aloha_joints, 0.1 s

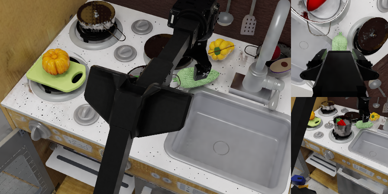R joints 2 47 -32 3 69 -129, 479 22 141, 13 3 -99, 76 64 12, 56. Camera -5 -86 672, 55 24 -80, 41 -91 0
[0.033, 0.822, -0.566, 0.054, 1.197, -2.253, 1.00]

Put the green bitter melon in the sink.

[0.034, 0.842, -0.578, 0.051, 1.197, -2.250, 1.00]
